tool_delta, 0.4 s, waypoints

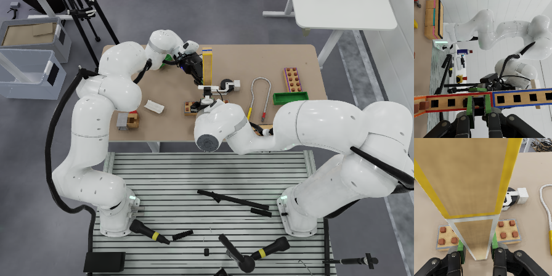R -4 884 570, -1 57 82, 100 0 1, 32. L -9 875 646, 56 0 -83, 2 -100 1, 14. Camera 1043, -1 91 41, 100 1 0

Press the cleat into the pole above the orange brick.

R500500500500500500468 L494499511499498501486
